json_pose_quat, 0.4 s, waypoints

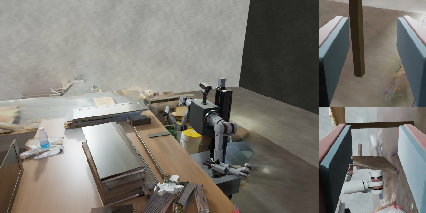R 275 -455 -52, 42 89 -15, -6 -14 -99, 30. L 276 455 -51, 42 -89 -17, -91 -42 0, 31. Base. Head 0 2. Camera 1090 1685 949, -30 -89 -34, -95 32 0
{"right": {"position": [0.275, -0.455, -0.052], "rotation": [0.636, -0.741, 0.165, -0.142], "gripper": 0.030}, "left": {"position": [0.276, 0.455, -0.051], "rotation": [0.347, 0.643, -0.411, 0.545], "gripper": 0.031}, "base": [0.000, 0.000, 0.000], "head": [0.000, 0.041]}

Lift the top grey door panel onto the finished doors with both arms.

{"right": {"position": [0.274, -0.455, 0.047]}, "left": {"position": [0.276, 0.455, 0.048], "rotation": [0.348, 0.643, -0.410, 0.545], "gripper": 0.030}, "base": [0.000, 0.000, 0.001]}
